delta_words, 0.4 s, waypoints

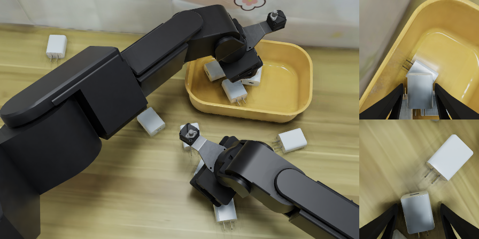R 57 747 228, -30 93 24, 60 -1 80, 62. L 131 710 440, 42 89 17, 37 0 -93, 45. Camera 763, 0 91 41, 100 0 0

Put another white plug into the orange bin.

R left 1 down 3 near 4 tipaway 0 close 42 L left 3 up 19 near 1 tipleft 1 close 1
